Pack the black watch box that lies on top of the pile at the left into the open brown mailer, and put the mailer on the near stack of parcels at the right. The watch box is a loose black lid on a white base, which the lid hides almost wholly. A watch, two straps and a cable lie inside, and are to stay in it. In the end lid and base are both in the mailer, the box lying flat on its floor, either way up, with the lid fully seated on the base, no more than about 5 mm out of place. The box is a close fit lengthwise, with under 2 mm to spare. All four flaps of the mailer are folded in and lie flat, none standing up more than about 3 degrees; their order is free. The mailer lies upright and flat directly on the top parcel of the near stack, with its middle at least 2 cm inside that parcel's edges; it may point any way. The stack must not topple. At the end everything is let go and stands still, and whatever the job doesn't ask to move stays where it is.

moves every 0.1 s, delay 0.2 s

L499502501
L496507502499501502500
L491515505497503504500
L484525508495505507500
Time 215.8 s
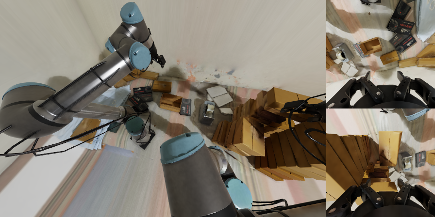C554 R647589304525588541416500554087 L491585405527586543416499555088

L476535510493507509500
L469545512491508510500
L461554512489510511500
L454560512487511510500
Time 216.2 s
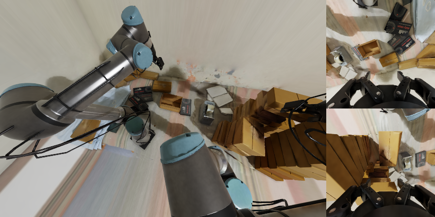C554 R647589304525588541416500554087 L487591407523589538419496558088

L448565510485513509500
L443568507484514506500
L439569503483514503500
L437569499483514499500
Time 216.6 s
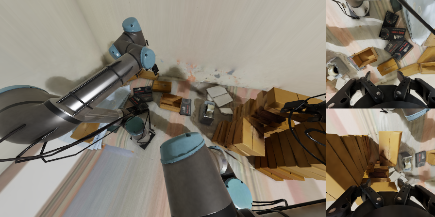C554 R647589304525588541416500554087 L474608410518595524426497568088

L437567495484513496500
L438564491485513493500
L441560488487512490500
L445555485489510488500
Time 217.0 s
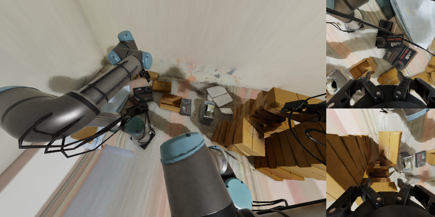C554 R647589304525588541416500554087 L461622410520597510434506574088

L450549484492509487500
L456542483494507487500
L463535484496506488500
L470528487497504490500
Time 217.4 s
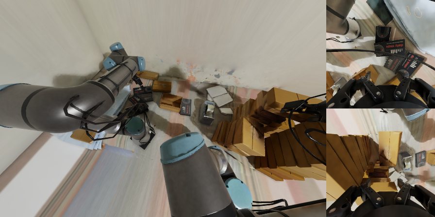C554 R647589304525588541416500554087 L447636406531595498442520579088

L479520490498503492500
L486513493499501495500
L492507496500501497500
L496504498
